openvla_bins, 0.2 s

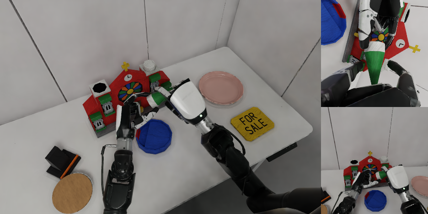R 6 -31 739, -53 -18 83, -54 -68 -50, 49, tips -10 115 179, -8 186 179, -9 118 108, -35 125 113, -59 129 105. L -31 -16 756, 88 -45 17, -48 -84 25, 44, tips 9 116 182, 9 183 180, 12 122 112, 39 125 116, 64 129 106. Camera 789, 0 -60 -80

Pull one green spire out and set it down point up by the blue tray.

126 127 131 128 132 128 139 128 128 128 128 128 128 128 128 128 128 128 128 128 128 128 128 128 128 128 128 128 56 128 128 128 128 128 128 128 128 128 128 128 128 128 128 128
